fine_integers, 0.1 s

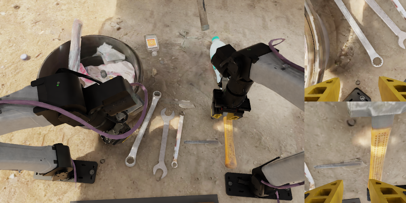R 191 -189 110, -15 1 -99, -5 -100 0, 29. L 102 125 182, 22 -21 -95, -73 -68 -2, 43. Camera -113 12 734, 48 4 -88, 8 -100 -1
19115,-18851,10991,-31222,841,2424,2905,10186,12543,18243,27536,-12025,4321,4341

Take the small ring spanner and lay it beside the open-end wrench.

19580,-22442,12020,-31319,287,724,2910,10181,12547,18263,27527,-12022,4332,4294
